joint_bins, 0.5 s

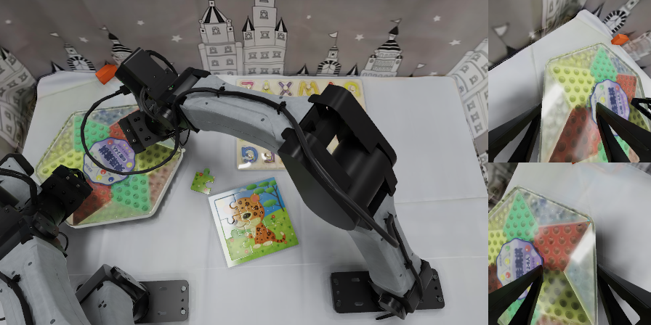R joints 51 129 99 -31 -10 21, 321 212 49, 17 48 -86, 57 -76 -31, 76. L joints 47 52 19 -21 21 -4, 204 359 65, 64 16 -76, 57 -75 32, 76. Camera 10 38 684, 35 -3 -94, -4 -100 1

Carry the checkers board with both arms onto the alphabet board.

119 91 84 150 134 144 194 92 122 133 122 116 114 194
